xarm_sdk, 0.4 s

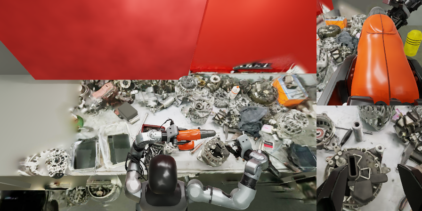R 233 -353 225, 68 35 -64, 45 -89 -1, 57. L 243 -113 294, 8 -99 -11, -100 -7 -3, 50. Camera -81 43 1098, 52 -1 -85, 2 -100 2
right.set_servo_cartesian([233.0, -352.8, 225.4, -179.2, -49.9, 26.0])
right.set_gripper_position(597)
left.set_servo_cartesian([242.6, -113.2, 294.0, -167.1, -83.3, -98.6])
left.set_gripper_position(516)

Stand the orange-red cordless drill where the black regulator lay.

right.set_servo_cartesian([232.8, -353.1, 225.2, -179.2, -49.9, 26.0])
right.set_gripper_position(602)
left.set_servo_cartesian([192.7, -109.4, 265.7, -181.4, -83.6, -91.9])
left.set_gripper_position(75)
